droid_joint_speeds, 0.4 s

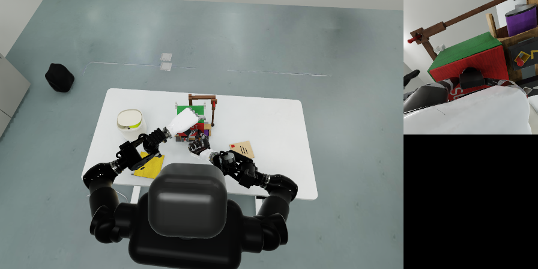R joints 46 -16 30 105 92 -33 44, 449 -5 105, 98 22 3, -5 36 -93, 34, tips -25 132 202, -32 182 214, -39 127 163, -60 130 156, -82 134 150. L joints -44 22 -42 -92 126 -4 5, 456 -13 172, 16 -64 -75, 57 -56 60, 55, tips 28 106 189, 28 194 198, 37 127 148, 58 132 141, 79 136 135. Camera -81 -48 1099, 47 2 -88, 4 -100 -1

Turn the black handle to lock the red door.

[1.20, -0.18, -1.27, 0.00, 0.85, 1.00, 0.00, 0.81, 0.000, 0.000, 0.000, 0.000, 0.000, 0.000, 0.000, 0.000, 0.000, 0.000, 0.000, 0.000, 0.000, 0.000, 0.000, 0.00, 0.00, 0.00, 0.00, 0.00, 0.00, 0.00, 0.35, 0.000, 0.000, 0.000, 0.000, 0.000, 0.000, 0.000, 0.000, 0.000, 0.000, 0.000, 0.000, 0.000, 0.000, 0.000]
